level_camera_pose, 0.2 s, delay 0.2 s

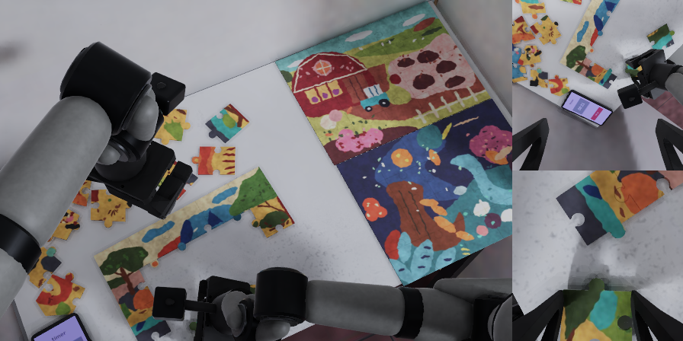R -81 1075 223, -46 89 2, 6 1 100, 55. L -143 781 321, 3 100 -1, 89 -3 -45, 89. Camera 1095, 0 91 41, 100 0 0
R480769306454589502506501600055 L464695330503600499589497455089

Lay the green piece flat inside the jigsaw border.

R479770306453588503506500600069
